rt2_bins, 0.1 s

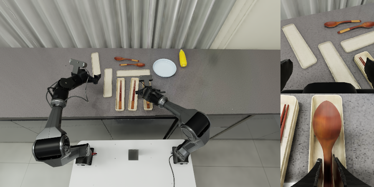R 345 -88 44, 58 -2 -81, 4 -100 5, 10. L 385 232 169, 78 -31 -54, -37 -93 1, 97. Camera -134 -23 826, 51 -2 -86, -1 -100 2

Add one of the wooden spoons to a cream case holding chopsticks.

0 128 128 125 128 127 128 255 128 128 128 128 128 128 0
